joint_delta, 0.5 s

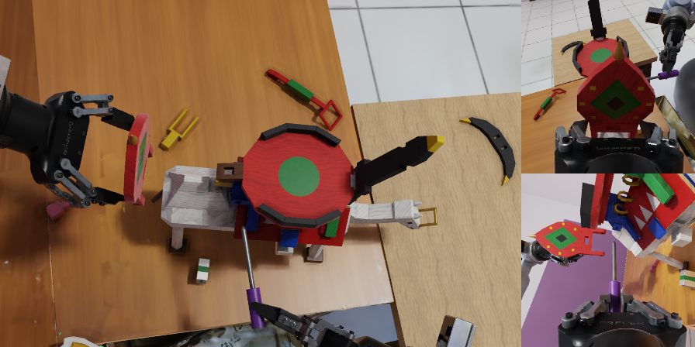R joints -34 46 -48 103 115 7 -18, 383 107 165, 47 88 -5, 16 -14 -98, 16. L joints -21 -33 56 -66 -40 -12 80, 530 245 247, -3 -71 -71, -97 18 -14, 74. Camera 294 213 872, 34 -16 -93, -6 -99 14

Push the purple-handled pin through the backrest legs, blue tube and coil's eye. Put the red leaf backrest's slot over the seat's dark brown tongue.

R417564538520558572510484 L566416518594359496498460
